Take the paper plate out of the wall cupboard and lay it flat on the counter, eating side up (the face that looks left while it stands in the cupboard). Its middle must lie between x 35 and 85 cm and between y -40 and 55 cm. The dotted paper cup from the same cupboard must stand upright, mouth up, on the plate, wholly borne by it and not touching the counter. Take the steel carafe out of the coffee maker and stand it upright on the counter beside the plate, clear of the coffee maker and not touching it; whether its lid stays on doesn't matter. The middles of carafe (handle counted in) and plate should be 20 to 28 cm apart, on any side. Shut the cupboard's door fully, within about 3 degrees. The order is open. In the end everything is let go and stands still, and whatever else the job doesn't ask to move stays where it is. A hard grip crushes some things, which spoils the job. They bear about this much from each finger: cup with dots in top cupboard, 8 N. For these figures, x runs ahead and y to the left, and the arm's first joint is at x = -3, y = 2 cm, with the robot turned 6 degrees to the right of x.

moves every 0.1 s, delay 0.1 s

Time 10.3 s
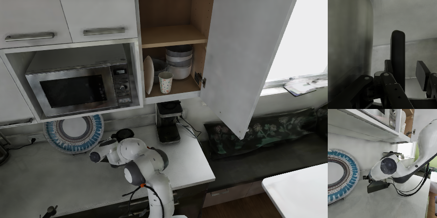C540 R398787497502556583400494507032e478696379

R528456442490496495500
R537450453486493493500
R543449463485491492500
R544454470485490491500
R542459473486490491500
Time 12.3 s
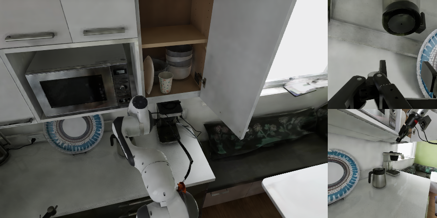C540 R452703466476581554412505452045e500680319

R551433482510497512500
R550432483512499512500
R549432485513500512500
R548432487515502512500
R548431490517504512500
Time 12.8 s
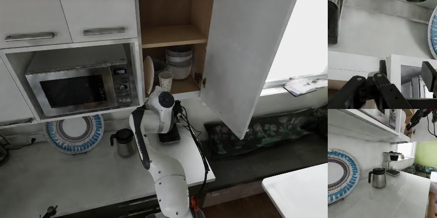C540 R473675463468566568411503455045e506682310

R543437492516505511500
R538444492515505510500
R529458494512503508500
R523469496509503506500
R515484497505501504500
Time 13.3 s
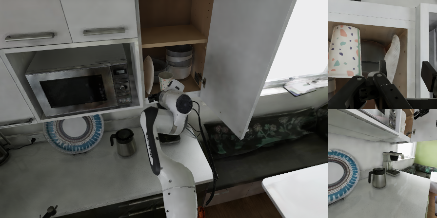C540 R488652461469546583407502464045e508684305

R509494498502500503500
R505500499500499503500
R504501499499498503500
R504502498499498503500
R504502498499498502500
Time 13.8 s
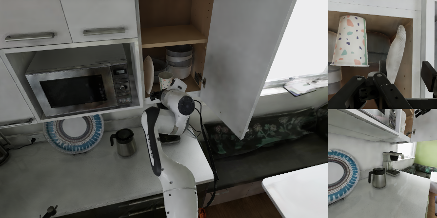C540 R490648461470542585406502466045e509685304

R504502498
R502503498
R500503498
R499503498
R500502498
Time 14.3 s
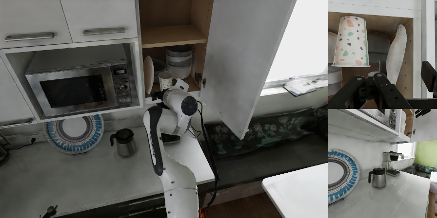C540 R491649461468542585407500464045e509685304

R500501499
hold
hold
hold
R497494507502503504500
R493489515504506508500
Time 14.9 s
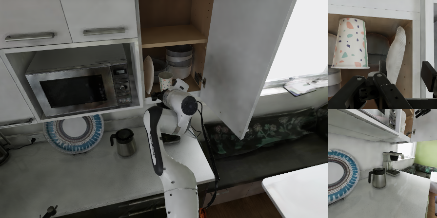C540 R491649460467543584407500464045e508684304

R488481528507511514500
R483477539509515518500
R481482546509515517500
R481487548508514515500
R485494545506511512500
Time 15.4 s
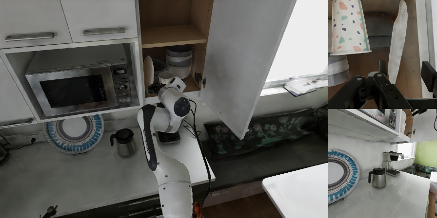C540 R487642469472530591404489474045e505683309

R489496540504508509500
R491496535503505506500
R492495531503504505500
R493494522502503504460
R494494515502502503460
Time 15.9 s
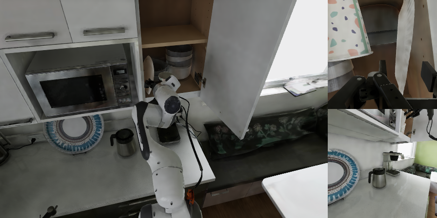C540 R484643482477526594403482481043e502680317

R495493509502502503460
R495493506502502503470
R495494505502502503480
R495495505502502502490
R495496505
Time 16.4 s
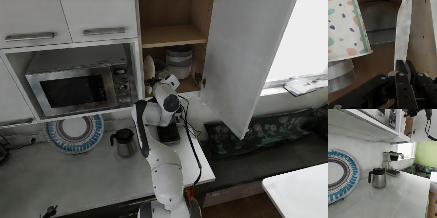C540 R483642484477525594404481481002e501680319

R497498504
R498499502
hold
hold
hold
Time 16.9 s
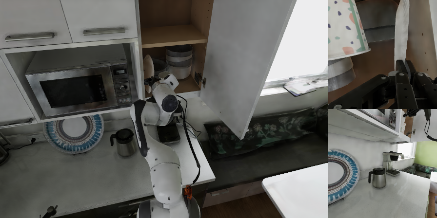C540 R482641485478523595404480482002e500680320

R501496495
R503491490
R509491473
R514494457
R520498440
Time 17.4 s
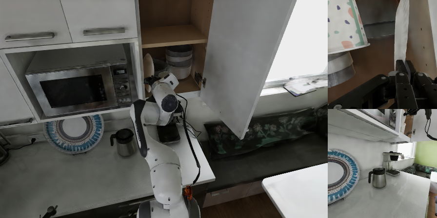C540 R483639483478522595404480482002e500680318

R524505427
R527514417495499500498
R529521412493499500498
R529537413485500502498
R528551416479502505498
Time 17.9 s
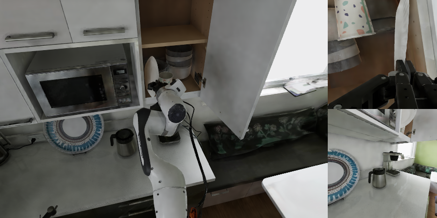C540 R490635461478523595404479483002e502685302

R524569429470504508498
R521581441465506510498
R516592459462506512498
R513597474462506514498
R508600490464504515498
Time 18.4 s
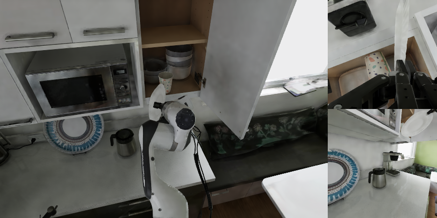C540 R496658440479555581407464501002e499691289

R504600501467503515498
R499598511471500514498
R495595518474498514498
R489591523477496514498
R486587526479495514498
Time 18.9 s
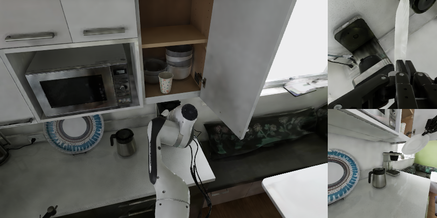C540 R499694444474578556414455522002e499687297

R483585528481494513498
R482583530484494512498
R483582530487494512498
R485583529490494513498
R487584525494494515498
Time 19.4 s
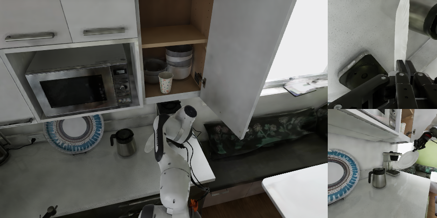C540 R496727457462585536419451533002e502681315

R489585522497495517498
R492585514502495522498
R494585508506495527498
R496580500509495529498
R499575495511496528498
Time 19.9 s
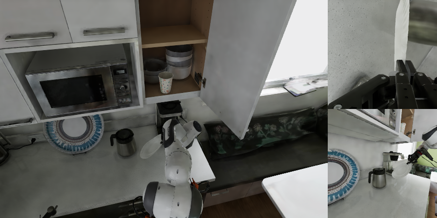C540 R494757466444577531430436533002e504679332

R498564494510497522498
R494554494509497518498
R491542496507497513498
R490534497506497509498
R491528498505497507522
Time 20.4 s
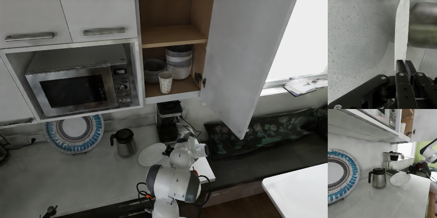C540 R496787465426557535449418527002e505681352

R492524498505497505522
R495519497505498505522
R498516497505498504516
R500512497505499504507
R502510498505499504500
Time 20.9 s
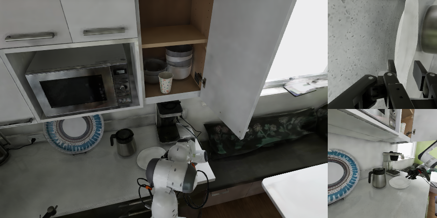C540 R495800464424556534451417526025e504684362

R502508498505499504500
R503507498505499504500
R501502499505499503500
R499496500505499503500
R497491501505499503500
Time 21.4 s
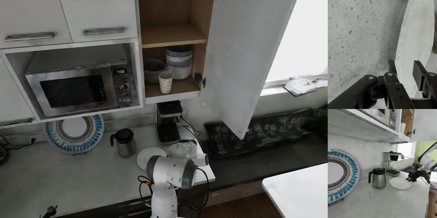C540 R497807463424556534451417526024e504686367

R496488501505500504500
R496488501505500504500
R496489500505500504500
R497491499504500503500
R497494498503500502500
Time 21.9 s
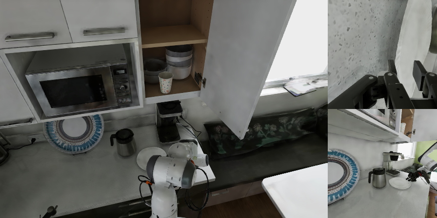C540 R497805464423553535452415524024e504686367

R497496498
R497498497
R497499497
R497499497
R498498498
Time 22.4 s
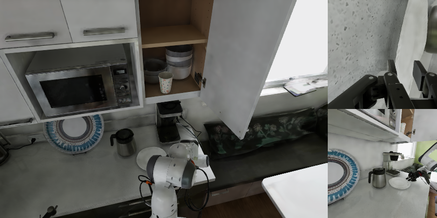C540 R497805464422551536454414522024e504686367

R499498499
R501498500
hold
hold
hold
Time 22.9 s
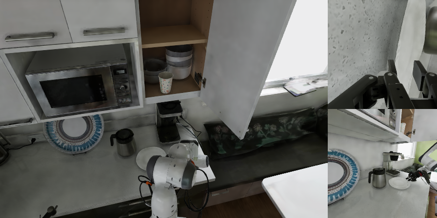C540 R496804463422551536454414521024e504686366

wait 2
R512499495
R523497490
R531487487502499497500
R535476485504498496500
R526455491509497494500
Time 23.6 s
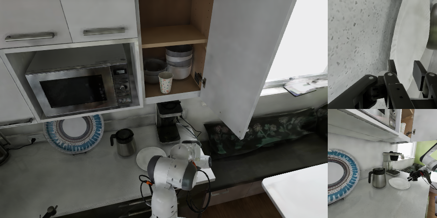C540 R502803462424552538453415522024e505685364

R516438497513496492500
R508423501516495489500
R504415503518496486500
R501411504518496484500
R498410504517497484500
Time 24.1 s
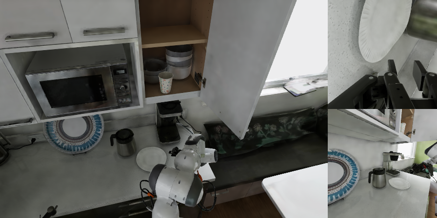C540 R510780464428553546442419504024e508680346

R497410504516498484540
R497412504516499483540
R498413506515499483540
R499414508514500483540
R499414510513501482540
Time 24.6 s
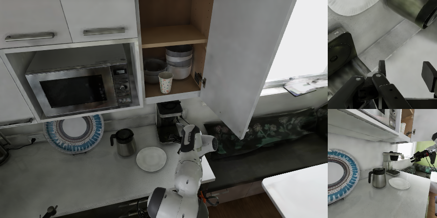C540 R509745467438553557428433484051e508680322

R499415511512502482531
R497416512511504481522
R497416514510506480512
R496417515509508479500
R495418517508509479500
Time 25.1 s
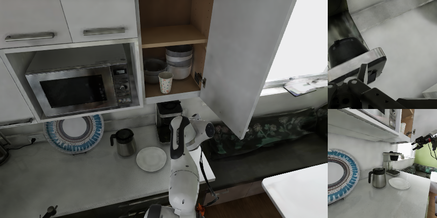C540 R507711470452553570415453477087e505682311

R494418518507510479500
R494419520506511478500
R495421522504512478500
R495422524503513479500
R497432526501512481500
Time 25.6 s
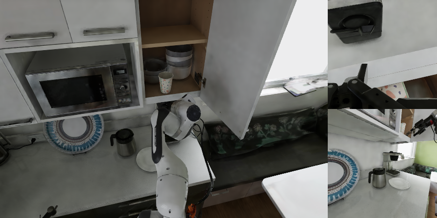C540 R502677472475553581403480483087e499682310

R498443527499511483500
R502460526496509487500
R504471524495508490500
R507485521495506494500
R507495518495504496500
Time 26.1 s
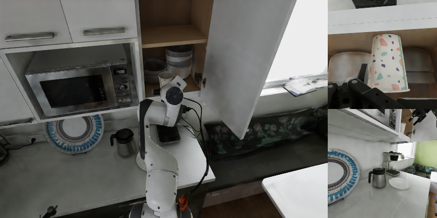C540 R499656476493552585400498493087e494680316

R507502516495503497500
R506505513495503498500
R505506512496502498500
R505506511496502498500
R504504510497502499500
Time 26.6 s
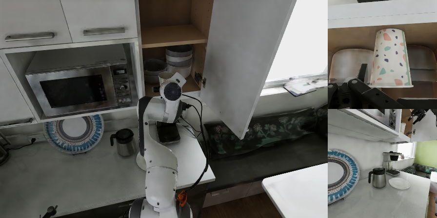C540 R500655478495554584400499495087e493680320

R503502507
R501500504
hold
R499499498
R499500497
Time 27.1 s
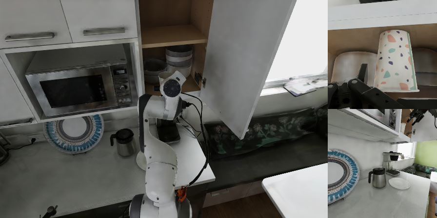C540 R501656481497556583400500496087e493679323

R499500498
R500501498
R500501498
R500501498
R500501498
R500501498
R500501498
R499507507
R499513517
R498519529
R497521540
R498518545
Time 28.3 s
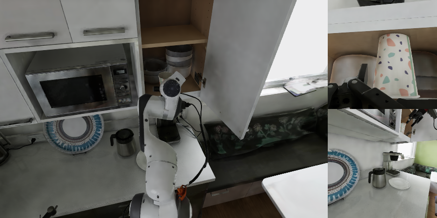C540 R501659483497557582400500496087e493679325

R498515545
R498508542
R498503539
R498498535
R498497533
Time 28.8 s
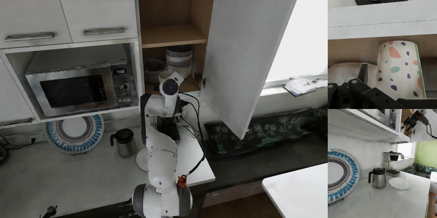C540 R501666495497558582400500497087e495679334

R498496529
R498495526
R498494523
R498494520
R498494516502500500491
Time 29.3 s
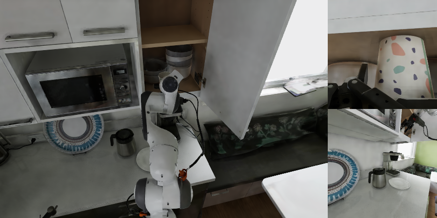C540 R501667502497558582400500497087e496679339

R498495513502500500491
R498495511502499500494
R498496510
R498496510
R498497509
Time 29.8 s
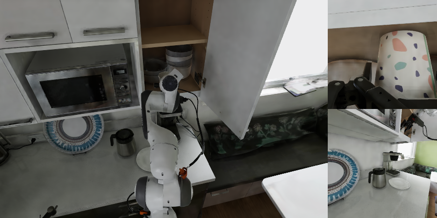C540 R501666503497557582400500497078e496679341

R498498507
R498499504
R498499502
hold
R499493499
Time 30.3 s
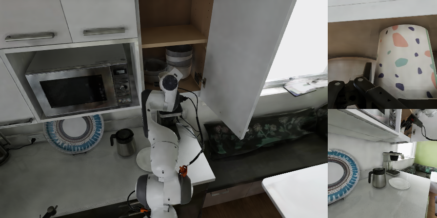C540 R500666506497556583400500496078e497679344

R500486498
R500481498
R501480498
R501481499
R501482499
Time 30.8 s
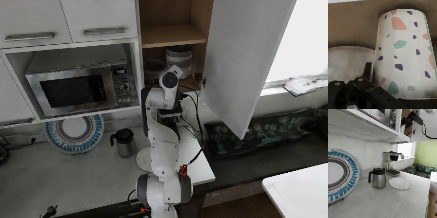C540 R500659505496554584400500496078e497679345

R501488500
R501495500
hold
R501503499497501500500
R500503498497501500500
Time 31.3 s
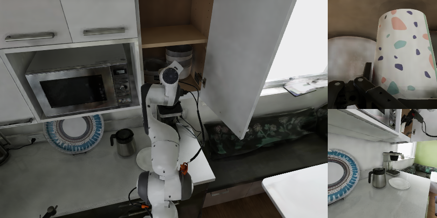C540 R500655506496554584400500495078e497680347

R500503497
R500502497
R500501498
hold
hold
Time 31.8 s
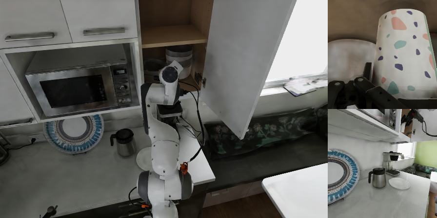C540 R500655505497556583400500496078e497680348

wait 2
R501500487
R501500473
R502502454
R503506436500498500500
R503520426500492501500
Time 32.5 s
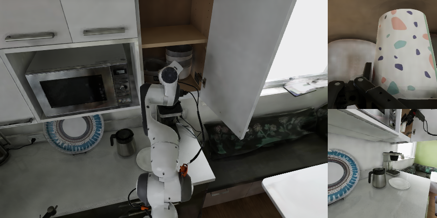C540 R500654501497556583400501496078e497679343

R503534421500485501500
R502553431500477500500
R502567443500471500500
R499578457501468501500
R496582467501467501500
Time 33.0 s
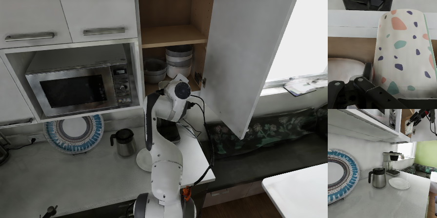C540 R500665481479557579403501474078e498679323

R491586474502467502500
R487588478502467502500
R483589483503470503500
R481588486503473503500
R478587492504478503500
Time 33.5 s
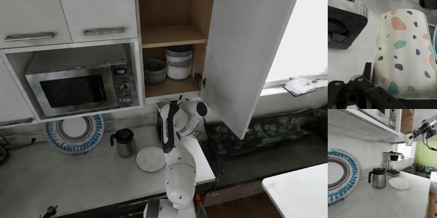C540 R497698475450559563421500438078e506680318

R476586498504482503500
R475586502504486503500
R476586505504489502500
R477586506504490502500
R478587505503491502500
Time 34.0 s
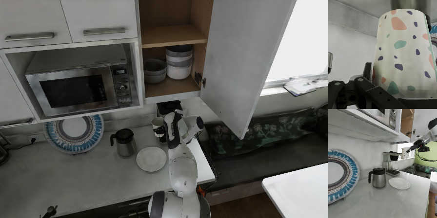C540 R486730474436558549438498421078e510680325

R479587503503492502500
R480587502504493501500
R483584501504494501500
R485581500504495500500
R491574500503497500500
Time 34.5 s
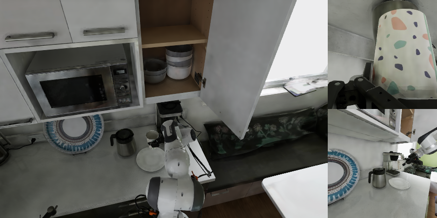C540 R475762475428557539451498413078e506679340

R495569500503498500500
R500560500
R503553500
R505546499503501501500
R507541499503502501500
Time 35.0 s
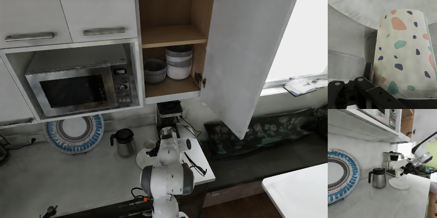C540 R470786475427558536455498411078e500681355

R509534498503502501500
R510529499502503501500
R512523499502503501500
R512519499503503501500
R513511500503503501509
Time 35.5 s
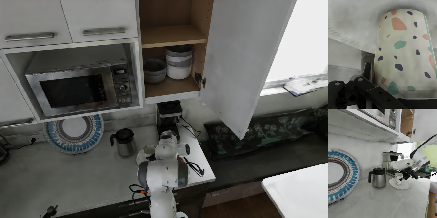C540 R470798474426558535456498410078e496684363

R513506500503504501509
R512502501503504501506
R512500501503504502500
R511500501503504501500
R511500500503503501500
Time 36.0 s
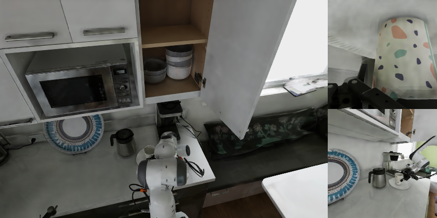C540 R470800475426558535456498410087e495685365

R510501499502503501500
R507502497
R503502496
R499501496
R498499497
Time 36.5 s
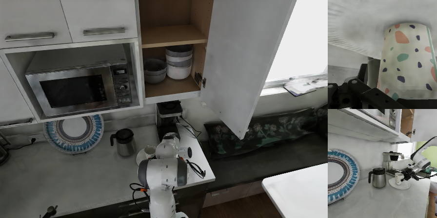C540 R473801475427556539453500412087e496685365

R498498498
R498497499
R498497499
R498497499
R498497499
R498498499
R499499499
hold
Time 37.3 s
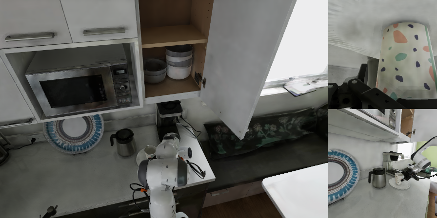C540 R473800475427556539453500412087e496685364

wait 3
R511498494
R523495489
R538491481
R550488476
R558479473501502503500
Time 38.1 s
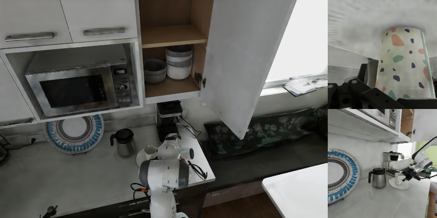C540 R478800472427557539453500412087e498684362

R561472472502504505500
R563463473503508508500
R564457474504510510500
R566451474505512512500
R568448474505513512500
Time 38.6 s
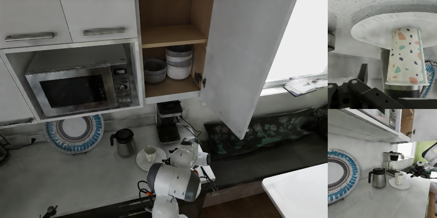C540 R502789464427549548445500417087e507681351

R569446473505514512500
R570445474505514512500
R570444474505514511460
R570445474505514510460
R570444475505513509460
